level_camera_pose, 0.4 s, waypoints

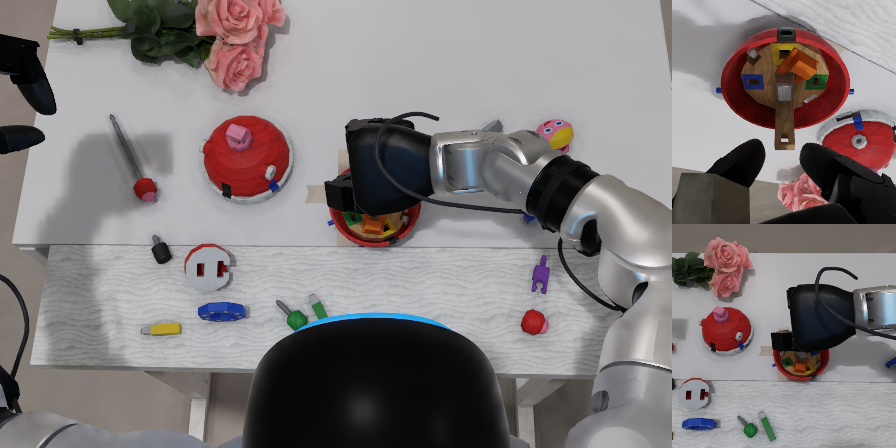R -10 748 338, -21 86 46, -91 0 -41, 25, tips -9 60 127, -13 94 124, -48 36 55. L -276 537 297, 61 79 -3, 36 -24 90, 13, tips 16 75 122, 16 94 127, 51 47 52. Camera 845, -6 93 35, 100 6 0
R498687334479586546409500459025t500500500i500500500m500500500 L431634324561579497536476590013t500500500i500500500m500500500

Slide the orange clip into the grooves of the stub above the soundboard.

R496692337479586546409500458032t500501500 L431634324561579497536476590015t500501500
